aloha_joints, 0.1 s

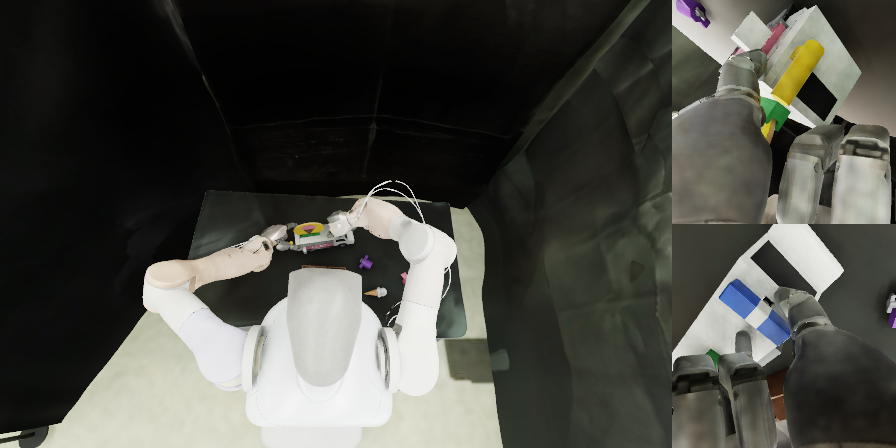R joints 111 -14 -59 72 -127 -41 22, 501 -48 113, 40 8 -91, 19 -98 0, 41, tips -49 -72 201, -47 -124 200, -22 -78 98, -3 -80 91, 16 -86 80. L joints 85 -53 -29 96 -65 -26 -9, 467 131 81, 9 -58 -81, 98 18 -2, 73, tips -54 57 198, -54 146 198, -25 78 97, -3 80 94, 15 86 83. Camera -11 -22 1219, 44 -1 -90, 1 -100 2
[1.491, -0.921, -0.515, 1.681, -1.137, -0.456, -0.165, 0.75, -0.054, 0.057, 0.198, -0.054, 0.146, 0.198, -0.025, 0.078, 0.097, -0.003, 0.080, 0.094, 0.015, 0.086, 0.083, 1.943, -0.246, -1.029, 1.251, -2.220, -0.724, 0.384, 0.44, -0.049, -0.072, 0.201, -0.047, -0.124, 0.200, -0.022, -0.078, 0.098, -0.003, -0.080, 0.091, 0.016, -0.086, 0.080]

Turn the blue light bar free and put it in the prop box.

[1.491, -0.922, -0.515, 1.681, -1.137, -0.457, -0.166, 0.55, -0.055, 0.056, 0.198, -0.054, 0.146, 0.198, -0.025, 0.078, 0.097, -0.003, 0.080, 0.093, 0.015, 0.086, 0.083, 1.927, -0.237, -1.030, 1.227, -2.217, -0.734, 0.387, 0.40, -0.049, -0.072, 0.201, -0.047, -0.124, 0.200, -0.022, -0.078, 0.097, -0.003, -0.080, 0.091, 0.016, -0.086, 0.080]
